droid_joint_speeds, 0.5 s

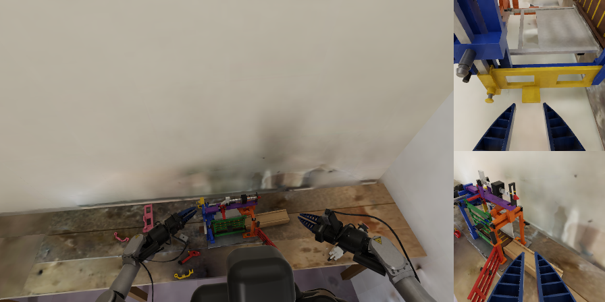R joints 66 -76 -58 -129 16 -36 4, 329 -280 270, 67 67 -32, 70 -71 0, 12. L joints -18 62 -28 -84 -7 -44 119, 472 187 147, 56 -83 0, 0 0 -100, 34. Camera -65 41 1203, 65 -4 -76, -9 -100 -3

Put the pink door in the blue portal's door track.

[0.00, 0.00, 0.00, 0.00, 0.00, 0.00, 0.00, 0.89, 0.16, 0.03, 0.07, -0.21, 0.12, 0.24, -0.03, 0.67]
